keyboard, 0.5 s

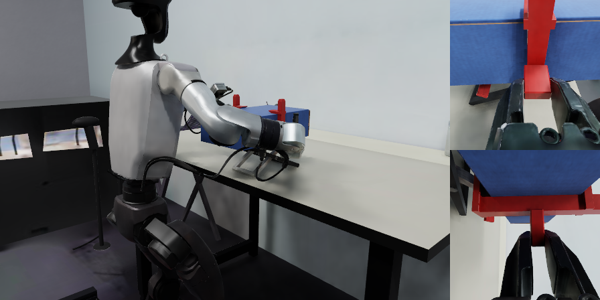R 170 182 1001, 15 -2 99, -2 -100 -2, 11. L 19 185 1176, 61 30 -73, -77 0 -64, 22. Camera 317, 0 23 97, 100 0 0

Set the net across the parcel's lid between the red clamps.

R> z17 L> r1 z17
